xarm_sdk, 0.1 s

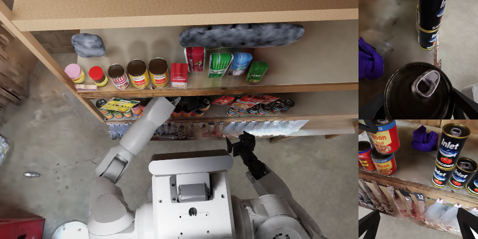R 352 -260 155, 86 21 -47, 24 -97 0, 89. L 544 -118 160, 4 -74 -67, -100 -6 0, 68. Camera 74 31 1346, 30 -2 -95, -6 -100 0
right.set_servo_cartesian([351.6, -260.3, 154.8, 179.9, -62.0, 13.8])
right.set_gripper_position(841)
left.set_servo_cartesian([544.1, -118.3, 159.8, 179.8, -47.8, -86.6])
left.set_gripper_position(646)

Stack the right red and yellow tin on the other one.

right.set_servo_cartesian([351.6, -260.3, 154.8, 179.8, -62.0, 14.0])
left.set_servo_cartesian([541.1, -100.4, 154.3, 179.1, -47.4, -86.2])
left.set_gripper_position(544)
